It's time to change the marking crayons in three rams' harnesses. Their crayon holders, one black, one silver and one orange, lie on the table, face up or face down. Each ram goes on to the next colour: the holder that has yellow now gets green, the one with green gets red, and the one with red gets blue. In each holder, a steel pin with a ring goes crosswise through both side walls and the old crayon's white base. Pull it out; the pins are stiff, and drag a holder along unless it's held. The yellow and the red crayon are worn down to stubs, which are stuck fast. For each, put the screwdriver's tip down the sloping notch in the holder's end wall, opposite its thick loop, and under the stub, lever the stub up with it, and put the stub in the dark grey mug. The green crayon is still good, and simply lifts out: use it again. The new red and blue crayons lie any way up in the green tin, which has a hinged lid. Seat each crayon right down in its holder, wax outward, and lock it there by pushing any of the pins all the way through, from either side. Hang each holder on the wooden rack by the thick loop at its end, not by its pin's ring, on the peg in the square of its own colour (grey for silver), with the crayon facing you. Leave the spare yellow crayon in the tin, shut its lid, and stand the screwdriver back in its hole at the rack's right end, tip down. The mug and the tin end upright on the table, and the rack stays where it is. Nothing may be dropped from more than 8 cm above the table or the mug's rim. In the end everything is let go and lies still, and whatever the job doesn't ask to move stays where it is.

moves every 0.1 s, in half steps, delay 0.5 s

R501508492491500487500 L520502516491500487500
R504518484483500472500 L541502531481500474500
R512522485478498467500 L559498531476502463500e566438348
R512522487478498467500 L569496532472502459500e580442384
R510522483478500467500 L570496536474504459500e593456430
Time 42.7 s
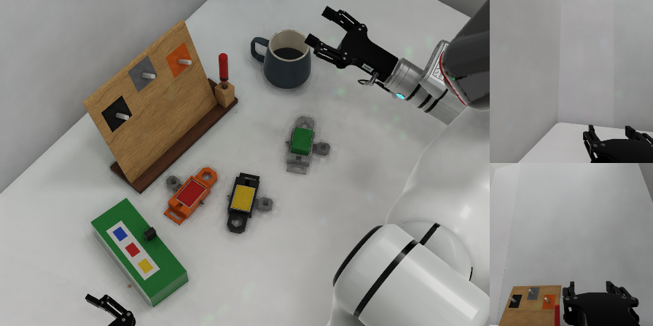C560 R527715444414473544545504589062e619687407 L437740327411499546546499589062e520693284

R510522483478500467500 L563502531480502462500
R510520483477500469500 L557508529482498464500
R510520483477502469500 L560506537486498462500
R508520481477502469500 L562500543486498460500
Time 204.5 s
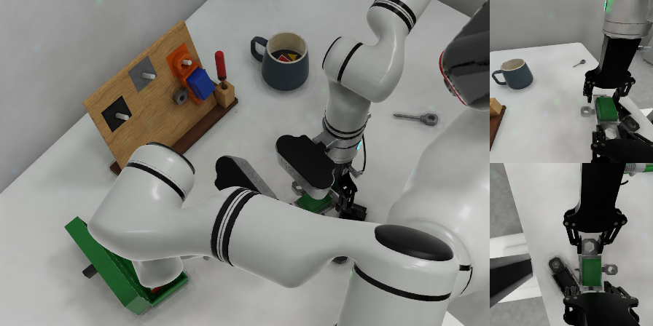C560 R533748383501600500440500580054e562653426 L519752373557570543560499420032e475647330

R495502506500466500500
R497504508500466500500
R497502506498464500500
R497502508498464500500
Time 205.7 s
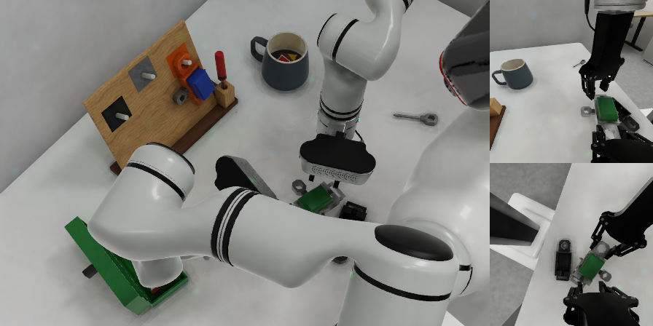C560 R531745388500600500403500523034e561647429 L519752373557570543560499420032e475647330

R495504507500466500500
R495502506500464500500
R495502506500464500500
R497502506500464500500
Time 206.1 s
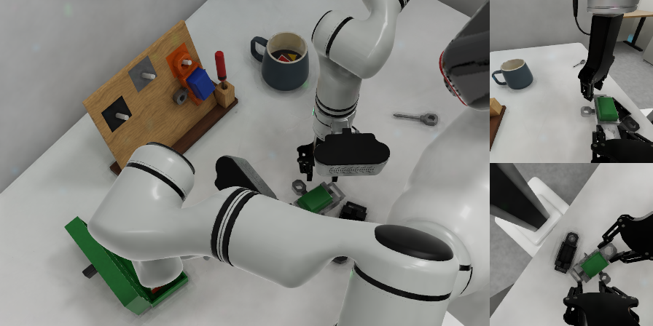C560 R530745389500600500400500495034e561647429 L519752373557570543560499420032e475647330

R497502508500466500500
R497502508500466500500
R495502507500464500500
R495502506498466500500 L515502512500488502490
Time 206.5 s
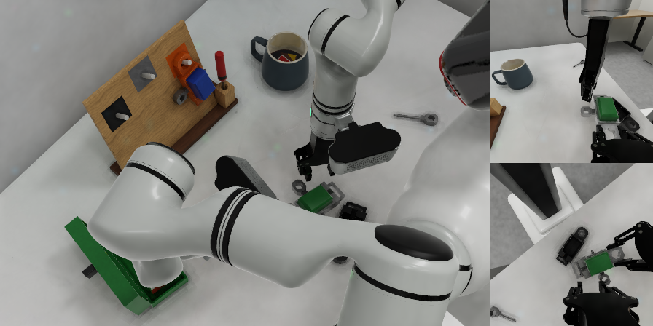C560 R528746391500600500405500468034e561646429 L519752373557570543560499420032e475647330

R498502504498474500500e504508500 L528502521500478502490
R498502504500480500500e502508500 L526502517498478500490
R500502500500490500500 L507504505496488502490
R500500500500490500500 L507502505498490502490e491506475
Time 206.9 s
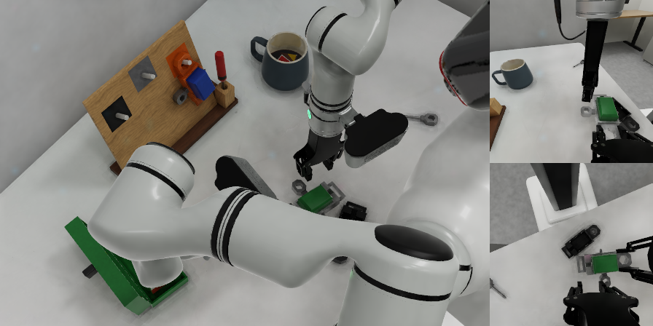C560 R528746392500600500418500443034e561645429 L519752373557570543560499420032e475647330

R500500500500488500500 L511502511500488502490e489510469
R500502500500490498500 L512504503498488500490
R498502502500490498500 L508506503498490500490
R500502498500492500500 L507502505500492500490
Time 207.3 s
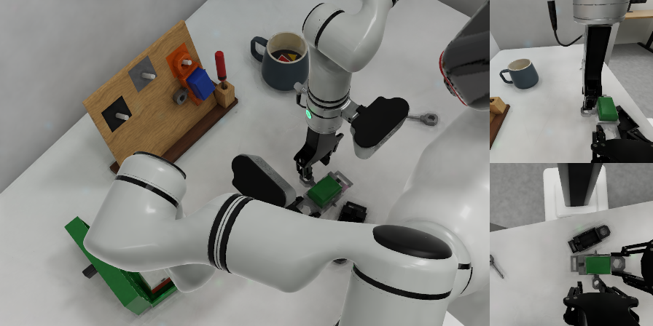C560 R527747394500600500427500431034e561646429 L525752377551571549570499428032e473647326

R502500498498492500500 L508504503498492500490
R500500498498492500500 L508502503498492500490
R500500500500494500500 L510502503500492500490
L504504498
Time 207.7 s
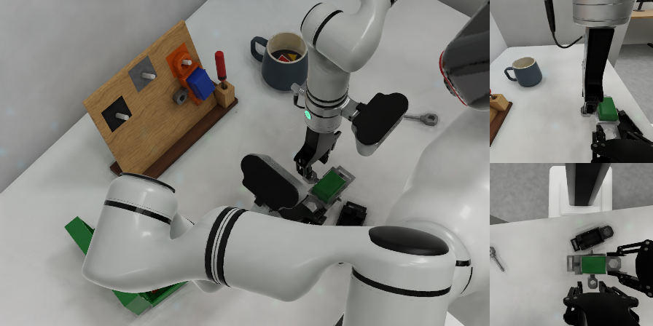C560 R526747394500600500433500425034e561645429 L527752380547570553575500434032e472649322

L501504494
hold
hold
hold
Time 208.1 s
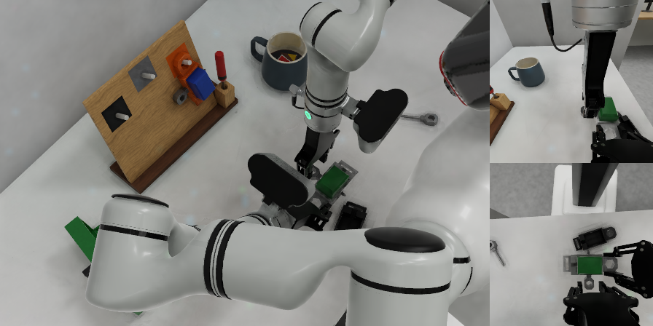C560 R527747394500600500437500422034e561645429 L529752381544570556578501437032e471651318

R500514500
R500524500
R502524500
R500520500
R500518500
R502516500
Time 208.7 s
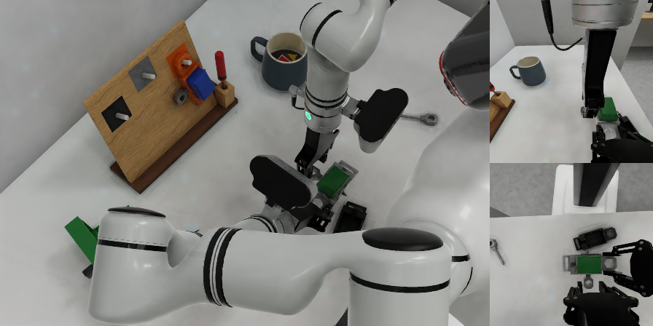C560 R527747394500600500438500421034e561645429 L529753381544571556579500438032e471652316

R502510500
hold
hold
R500500500500498500475
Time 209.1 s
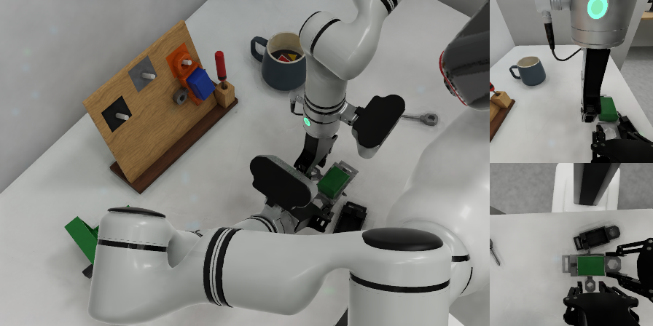C560 R526752394500600500438500421034e561648428 L529753381544571556579500438032e471652316

R500500500500498500475
R500500500500500500485
R500500500500500500490
R500500500500500500490
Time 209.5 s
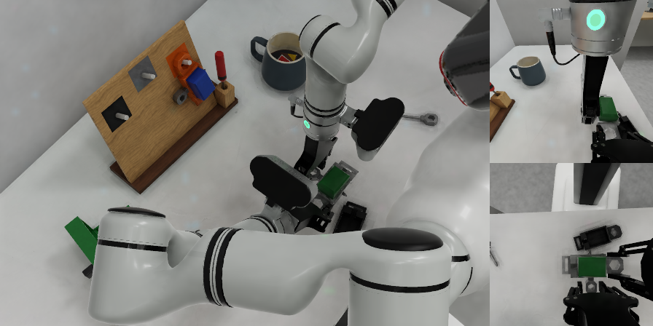C560 R527753394500600500438500421034e561649428 L529753381544571556579500438032e471652316

R500500500500500500490
hold
hold
R496500504
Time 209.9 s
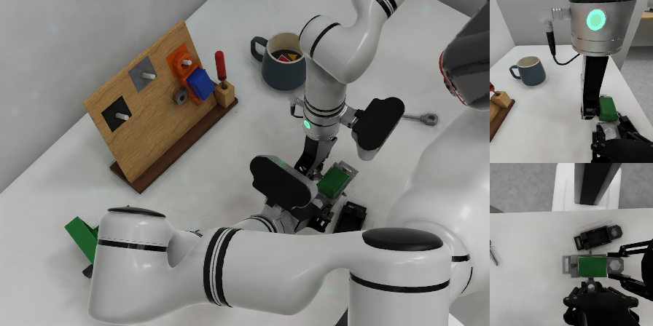C560 R527753394500600500439500421020e561649427 L529753381544571556579500438032e471652316

R491500507
R487500509
R491500509
R493500507 L504500500
R493498507 L504500500
R493498507 L504498498
R495498506 L502498500
R496498504
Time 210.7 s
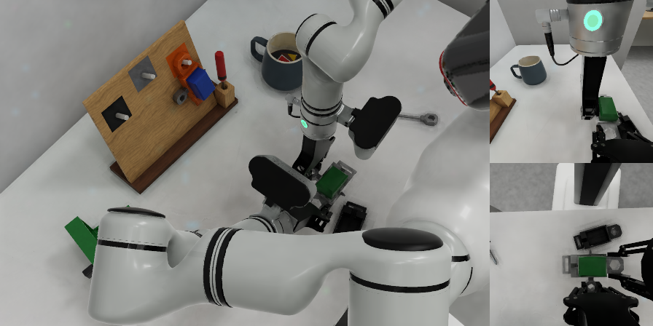C560 R526753395501600499439500421020e561649427 L528753381543571556579500439032e471652316

hold
hold
hold
hold
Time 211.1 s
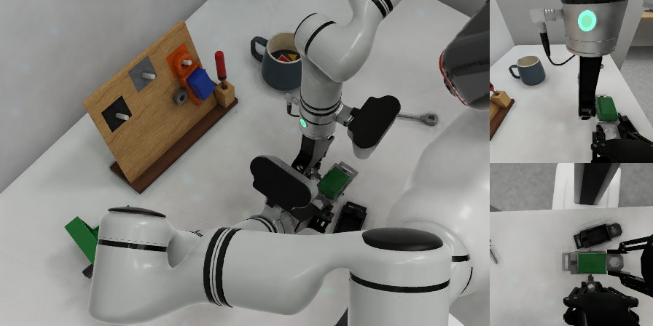C560 R525753395500600500439500421020e561649427 L529753380544571556579500438032e471652316

R491500505
R485500512
R471500521
R461502528
R456502533
R454502533
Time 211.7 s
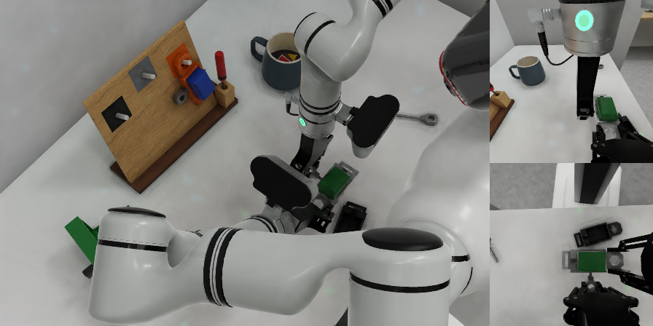C560 R524753396500600500439500421020e560649427 L529753381544571556579500438032e471652316

R476506534498518498490 L480520496
R500510532498534498490 L460536493
R516514532498538498490 L460538497
R518512534500538500490 L472530501
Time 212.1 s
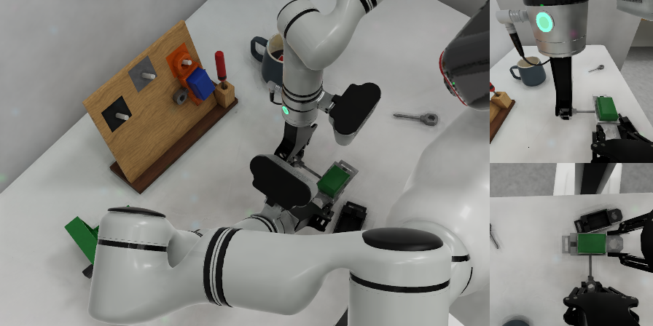C560 R516753403499600501439500420020e559649425 L529752381544570556579500438032e472652317

R525512529500538500490 L486530498
R531514528500536500490 L498530500
R536514522500536500490e537520530 L506526497
R540512517500536500490e539520531 L504522496
